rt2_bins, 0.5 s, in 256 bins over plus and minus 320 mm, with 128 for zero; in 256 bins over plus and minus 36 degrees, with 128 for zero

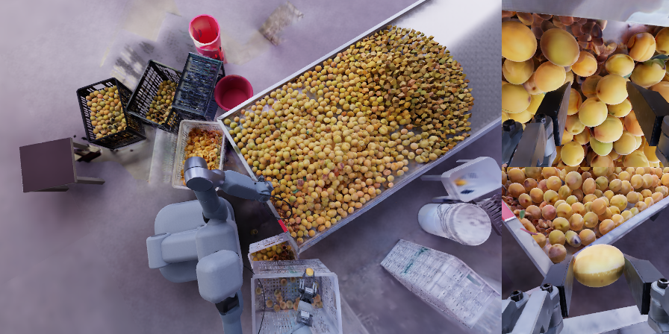R 447 -212 211, 44 69 -58, 90 -32 29, 41. L 307 332 108, 18 20 -96, -49 87 8, 49. Camera 197 291 1417, 3 11 -99, 98 -18 1

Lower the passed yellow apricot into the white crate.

0 135 77 116 105 141 92 164 119 143 119 147 156 157 130
